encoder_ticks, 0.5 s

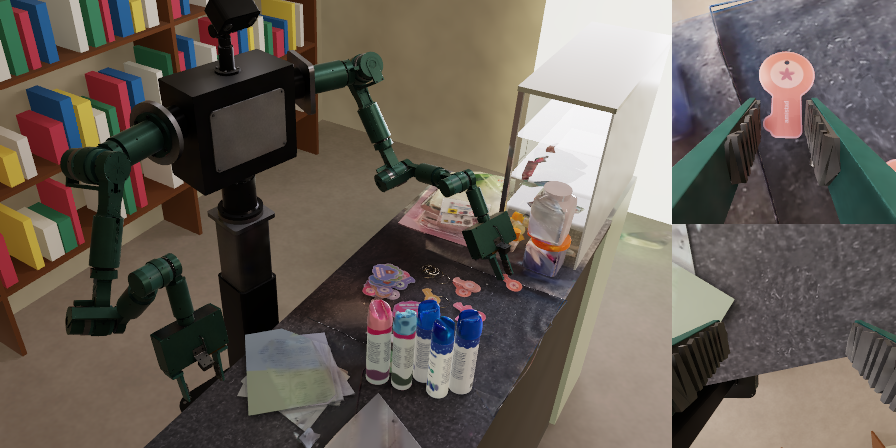R joints -77 61 114 -122 30 129 8, 456 -456 146, 22 -2 -97, 1 -100 2, 80. L joints 59 79 -88 -78 -5 74 -10, 615 464 52, 57 -3 -82, -9 -100 -3, 30. Torso joints 213. Base. Camera 1412 -946 1281, -60 56 -56, 68 73 0
1168,2740,3344,665,2395,3512,2140,80,2721,2943,1051,1161,1990,2890,1938,30,213,0,0,2048

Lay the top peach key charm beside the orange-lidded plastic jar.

1168,2740,3344,665,2395,3512,2140,80,2709,2955,983,1192,1965,2863,2035,27,213,0,0,2048
